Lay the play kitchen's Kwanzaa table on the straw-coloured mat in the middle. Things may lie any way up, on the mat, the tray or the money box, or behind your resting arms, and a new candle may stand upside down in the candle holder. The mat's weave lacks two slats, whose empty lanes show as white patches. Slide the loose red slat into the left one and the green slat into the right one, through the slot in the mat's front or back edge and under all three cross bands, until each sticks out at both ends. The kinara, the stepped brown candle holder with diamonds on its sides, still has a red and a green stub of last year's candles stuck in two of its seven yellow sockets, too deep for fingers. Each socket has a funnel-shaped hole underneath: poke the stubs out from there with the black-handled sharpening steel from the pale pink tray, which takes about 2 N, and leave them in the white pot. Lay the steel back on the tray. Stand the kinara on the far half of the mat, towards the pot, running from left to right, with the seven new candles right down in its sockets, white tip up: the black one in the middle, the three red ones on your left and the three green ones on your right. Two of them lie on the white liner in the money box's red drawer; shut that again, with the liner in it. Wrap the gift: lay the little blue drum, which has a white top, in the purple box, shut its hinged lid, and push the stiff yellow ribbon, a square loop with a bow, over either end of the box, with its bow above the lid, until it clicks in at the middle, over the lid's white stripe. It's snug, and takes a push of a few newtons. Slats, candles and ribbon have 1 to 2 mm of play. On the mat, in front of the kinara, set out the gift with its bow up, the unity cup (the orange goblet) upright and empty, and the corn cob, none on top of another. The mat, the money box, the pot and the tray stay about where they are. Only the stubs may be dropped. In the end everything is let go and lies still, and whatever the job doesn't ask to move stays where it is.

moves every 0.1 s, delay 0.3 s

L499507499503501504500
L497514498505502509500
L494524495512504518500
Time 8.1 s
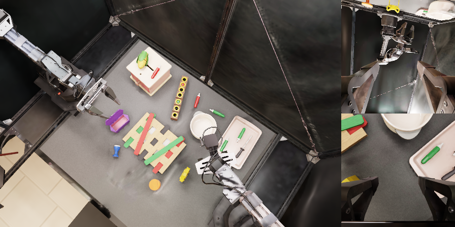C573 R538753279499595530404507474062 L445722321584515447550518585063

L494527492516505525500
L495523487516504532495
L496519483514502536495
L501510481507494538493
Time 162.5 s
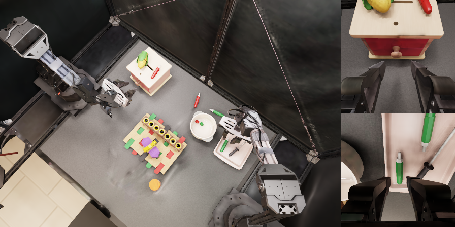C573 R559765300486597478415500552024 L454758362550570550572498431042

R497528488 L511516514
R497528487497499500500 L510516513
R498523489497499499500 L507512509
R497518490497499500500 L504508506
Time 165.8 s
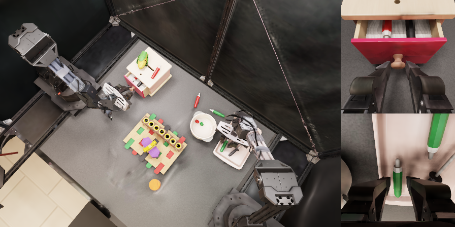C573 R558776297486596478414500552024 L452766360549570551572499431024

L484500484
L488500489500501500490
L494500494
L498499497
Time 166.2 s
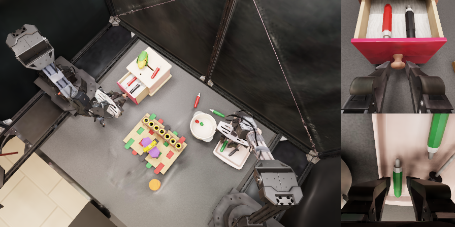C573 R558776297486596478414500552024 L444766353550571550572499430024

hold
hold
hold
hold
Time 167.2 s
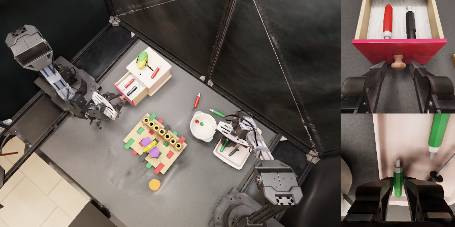C573 R558776297486596477414500552013 L442766351550571550572500430039

hold
R501497500 L500497498
R501493500 L499494497
R499481501501498501490 L497483494500500499500
R496470503501497502490 L495473492500499499500
R486460506503488509490 L494466494496491498500
R475455508504481515490 L494463498493484497500
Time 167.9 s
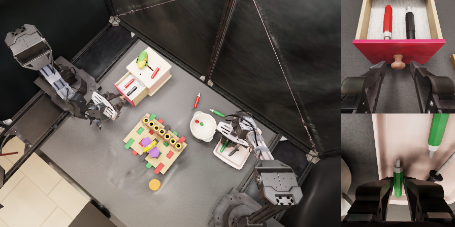C573 R558775296486596476414500551013 L441764350549571551572499430039

R464459508506473521490 L496469504489472495500
R457465507507468525490 L498476508485463494500
R454471507510466528490 L499484510483457494500
R453474506511467530490 L500488509483455493500
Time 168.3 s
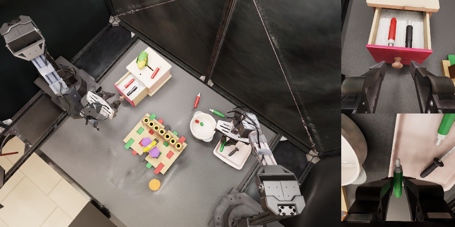C573 R553764297479594474407489536013 L440753348545572552579494440039

R454477506512468530490 L501492508484455493495
R455479505513469531490 L501494506485455493495
R456480505515471531490 L503495505486454493495
R457480506517472531490 L504495503486454493500
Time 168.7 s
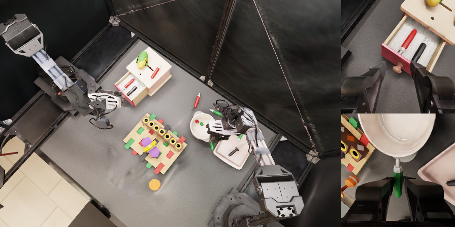C573 R538755297460587471410456493013 L439748351523580555597480488039

R458480507519473532490 L506495503487454493500
R458480507520474533490 L508495502488454493500
R460481507522476533490 L510495501488453493500
R461481507523478533490 L512495502489453494500
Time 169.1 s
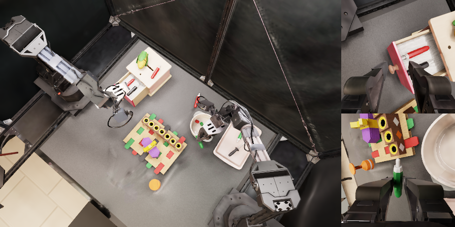C573 R522749298440573466447432448013 L440746354498589546582474552034

R462482507524480533490 L514495502489453495495
R463482508525481534490 L517495503490453495495
R464485509527484534490 L520495504490453495500
R466487510529486534490 L521495505491453495500
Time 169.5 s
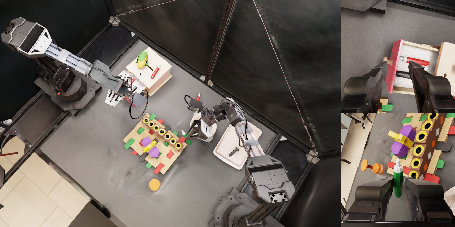C573 R511745299427558464488437423013 L443745354484594531544478587033

R469498510528489531490 L523496508491453496500
R472506510526492529490 L524497509491453497500
R479517508519495521490 L525501511491455498500
R485523506513498514490 L525505513492457498500
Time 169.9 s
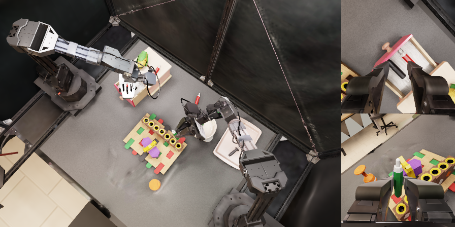C573 R500742302415539464526471408013 L448744356477597509487488598029

R491519504506500508490 L521508511494468498500
R495513502502500504490 L516509509496478498500
R497505502 L510504504497489498500
R497500501 L506500502499495498500
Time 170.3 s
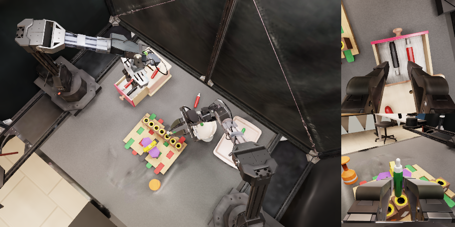C573 R494749304410527465536499407013 L456746360478597488438496579029

R498497502 L504498501
R498495502 L503498501
R498495502 L503498501
R498495502 L503498501
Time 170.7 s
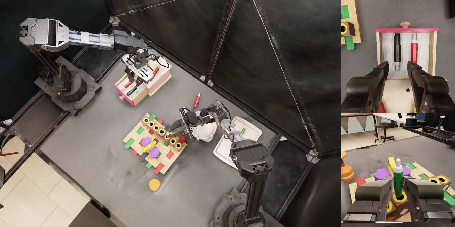C573 R494753304410526465536500407013 L458748361480596482428498570029

R498496501 L503498501
R498497501 L502498501
R499498500 L502498501
hold
hold
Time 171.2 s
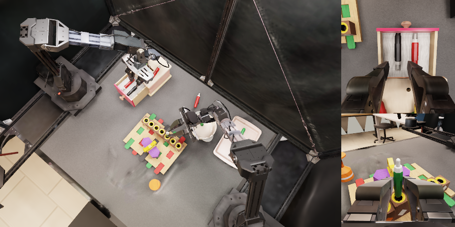C573 R493752304410525465536500407013 L459748361481597482428499569029

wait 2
L499501500
R500500500 L499504499
R500501500 L498506499
L497507498
R500501500 L495509497
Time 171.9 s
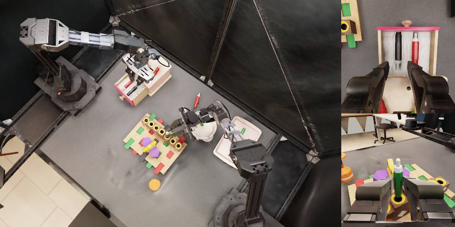C573 R493752304410525465536501407013 L459748362482597482428499569029

R500502500 L494510497
R499502500 L493511497
L493510497
R500503500 L493510498
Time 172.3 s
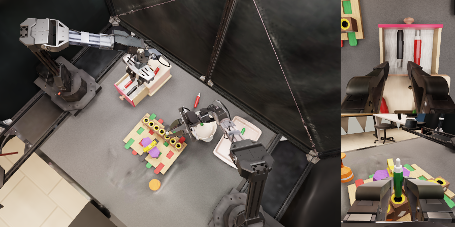C573 R493752304410525465536501407013 L460748362484597482427500569029

R500503500 L492511497499501503500
R500504499 L492512497499501503500
R500504500 L492513496499501503500
R500504499 L493513497500501503500
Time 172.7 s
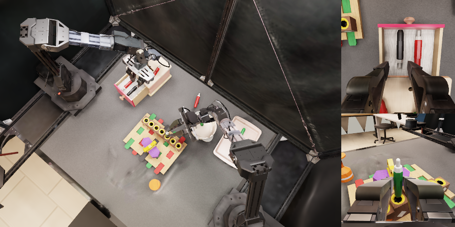C573 R493752304410525465536501407013 L460750361484597482427501568029

R500503499 L492513497500501503500
R500504499 L492512497500501503500
R500503499 L492513496500502503500
R499504499 L491513496499502503500
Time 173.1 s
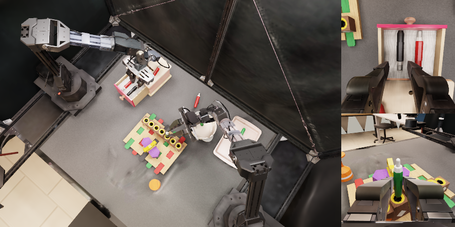C573 R493752304410525465536502407013 L459752361484597482427501568029

R499503499 L492511496499502503500
R500504499 L492510496500502502500
R500504499 L492511496500502502500
R500506499 L492512496500502502500
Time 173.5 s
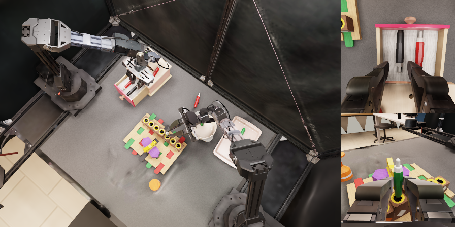C573 R493753304410525465536502407013 L459754361484597482426501568029

R500506499 L492512495499502503500
R500506499 L492512496499502503500
R500507499 L492510496499502503500
R500507499 L492508496500502503500
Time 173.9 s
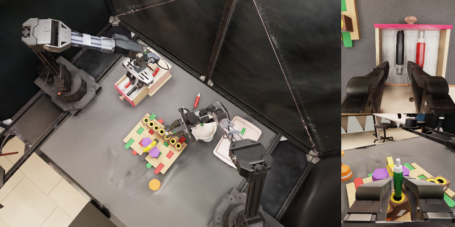C573 R492753304410525465536502407013 L459755361485597482426501568029

R501509499 L493507497500502503500
R501508499 L492506497500502503500
R501508500 L493506497500502503500
R501508500 L493506497500502502500
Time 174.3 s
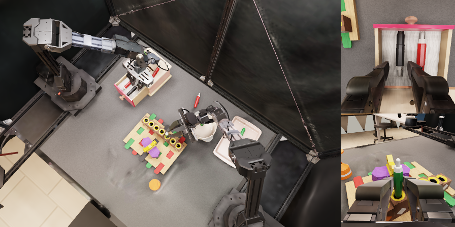C573 R492755304410525465536502407013 L459756360485597482426501568029

R501508500 L494505497
R501506500 L496503498
R501504500 L499501499
R501502500
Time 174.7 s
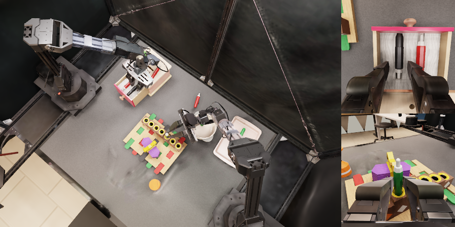C573 R492757304410525465536501407013 L458758360483597482427500568029

hold
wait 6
R500500501500501500517 L500500500500500500470
R500500501500501500517 L500500501500500500470
R500501500500500500514 L500500500500500500484
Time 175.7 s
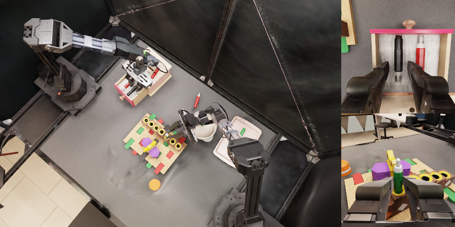C573 R492758304410525465536501407013 L457758360482597482428500569029

L500500500500500500487
L500500500500500500487
L500500500500500500487
hold
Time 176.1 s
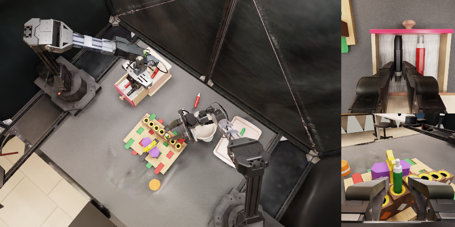C573 R492758304410525465536501407028 L457758360482597482428500569013

R502497500 L500497501
R504494501 L501494502
R510485504 L502483502
R515475507 L504474503
R520466508499497494500 L508459504502499499490
R522462508498494488500 L510449504504499499490
R526473509497492475500 L511447506513498500490
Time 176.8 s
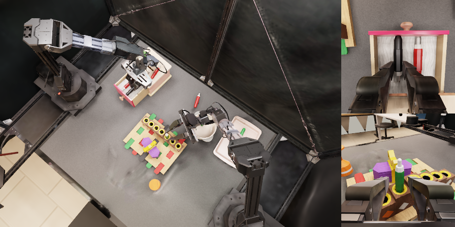C573 R494757304410525464537500407028 L456756360480596482428498570013

R530486511496491465500 L513449508523498500490
R537501517497495458500 L516462509534498496490
R542510523499498455500 L520473511542498492490
R545513530503503454495 L528483507544500485490
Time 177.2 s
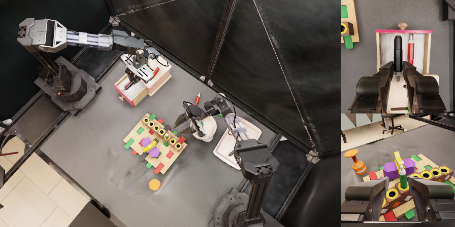C573 R502749306419540456541485410028 L458742361478597491427490568013

R547514534505507454495 L535487503544503480490
R548514539507511455495 L542489492540508473490
R550511543509514456500 L546488483536512468490
R551508547513517458500 L546489468530518466490
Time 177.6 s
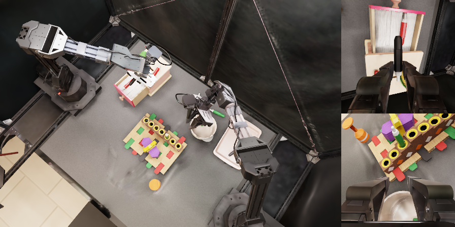C573 R520753316456578456520461410025 L465735364488589543423464553013

R551505549516518459500 L545489457526523465490
R547508547518518464500 L539492443519527466490
R543511545519517468500 L534495434515530468490
R529511534516512477500 L525500428509531473490
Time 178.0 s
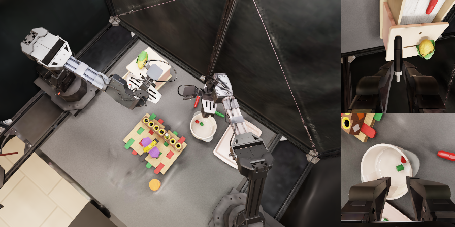C573 R536758329490595469486468406023 L478732356524568570419474553013

R519511524512507485500 L517505425506532476490
R507505514507502493500 L508514428502530481490
R500500509505500497500 L501522432501528485490
R497496505503500499500 L497529450501521491490
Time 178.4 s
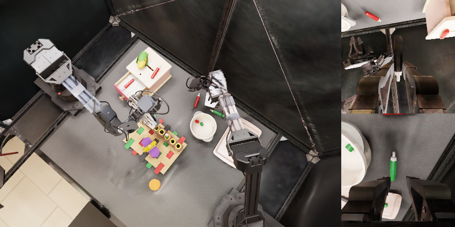C573 R551763341519597484460493409023 L489733333567540562435492575013

R497496505 L497532466500515494490
R496496504 L499525485500508497490
R496496504 L500516495500504498490
R497496504 L500507498
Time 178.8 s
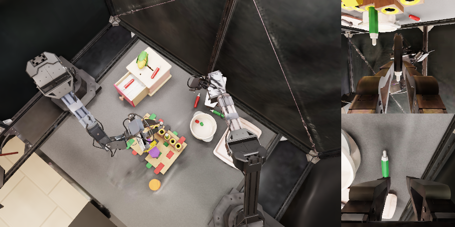C573 R552764343523596487458498409023 L489742312588528539459500591013

R498497503
R499497502 L500498499
R500498501 L500497500
L500497499
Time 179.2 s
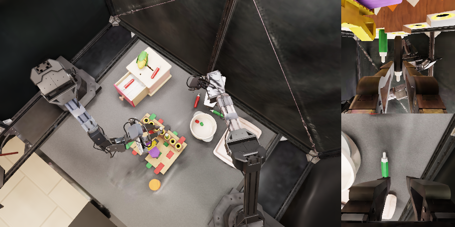C573 R552764343523597488458499409023 L488748310590527535464500593013

L500497500
L500497500
L500498500
L500498500
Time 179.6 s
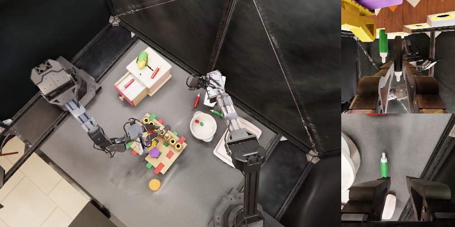C573 R551764344523597489458499409023 L489748310590527535464501593013

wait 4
R499501499
R499502497
R499503495
R498503493
R498502493
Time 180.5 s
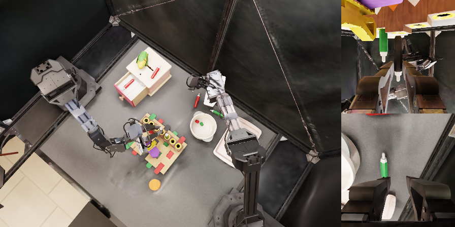C573 R551764344523597489458500409023 L488748310590526535464501593013

R498503493
R498503493
R498503493
R499503493
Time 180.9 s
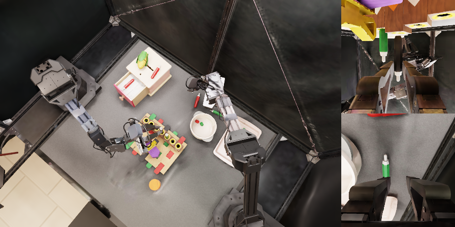C573 R550765342523597489458500409023 L488748310590526534464501593013

R499503493
R499504493
R500504493
R499504493
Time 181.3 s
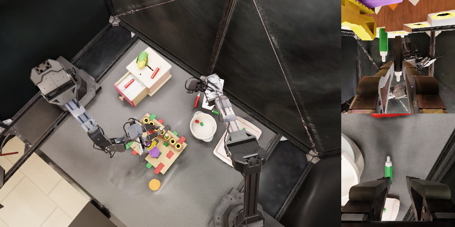C573 R550766341523597489458500409023 L488748310590526534464501593013

R499505493
R499504493500501500500
R499504493
R499504493
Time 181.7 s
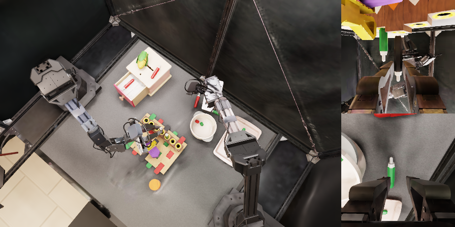C573 R550768340523597489458500409023 L488748310590526534464501593013

R500505493
R500505493
R499504494
R500504495
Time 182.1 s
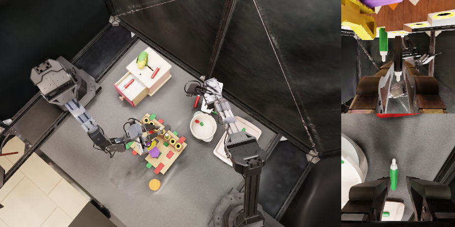C573 R549769339523597490457500409023 L488748310590526534464501593013

R501505495
R502506495
R503506496
R503506496
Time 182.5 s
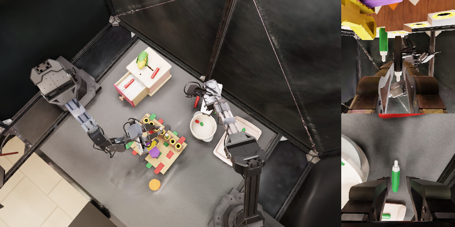C573 R549771338523597490458501409023 L488748310590526534464501593013

R504507496
R504509495
R505510495
R505509495
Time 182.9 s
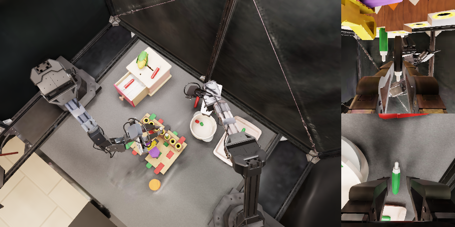C573 R549772338523597490458501409023 L488748310590526534464501593013

R505510495
R506511495
R506512494
R506513494497501499500
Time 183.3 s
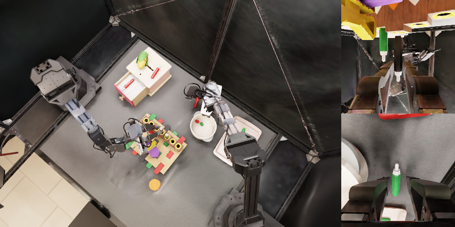C573 R549773338522597491458501409023 L488748310590526534464501593013

R506514494497501499500
R505514494497501499500
R505513494
R506514494497501499500
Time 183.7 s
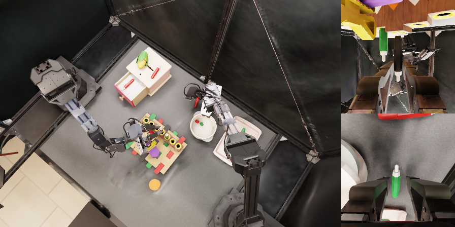C573 R549774338523597491458502409023 L488748310590526534464501593013

R506513494497501499500
R505512494497501500500
R505510494
R505510494497500499500
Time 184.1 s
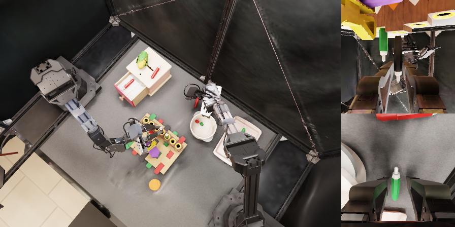C573 R549776338523597492458502409023 L488748310590526534464501593013

R505510493497500499500
R505510493497500499500
R504507495
R503504498
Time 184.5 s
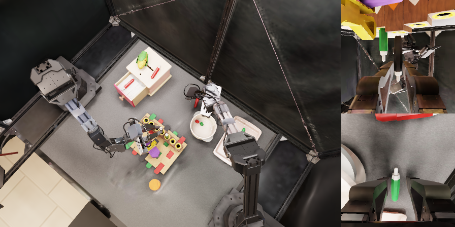C573 R549776338523597491458502409023 L488748310590526534464501593013

R500500500500500500500
hold
R501500500
R501499500
R501498500
R500497500
R500496500
R500496501
R500496501
R500497502 L500501500
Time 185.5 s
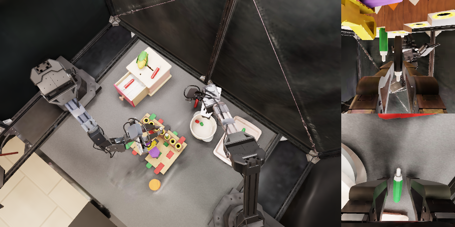C573 R549777337523597490458501409023 L488748310590526534464501593013

R500497502 L500503500
R500497502 L500505500
R500497502 L500507500
R499497502 L500510501
R499497502 L500512501
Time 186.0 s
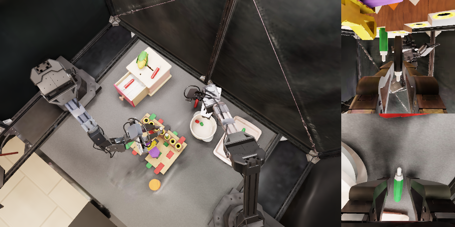C573 R549777336523597490458500409023 L488748309590526534464501593013

R500497501 L500510501
R499497502 L500510501
R500498501 L500511501
R500498501 L500512501
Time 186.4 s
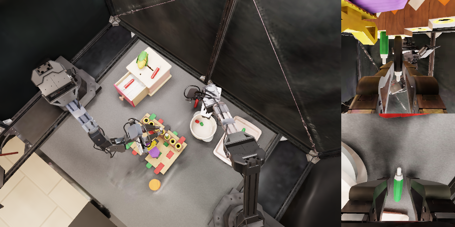C573 R549777337523597490458500409023 L488749309590526534464502593013

L500513501
L500513501
L500510501
L500507501
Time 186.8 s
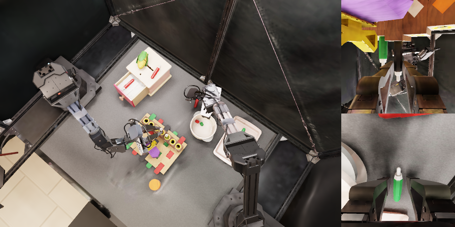C573 R549777337523597490458501409023 L488752309590526534464502593013

L500505502
L500504502
L500504502
L500503501
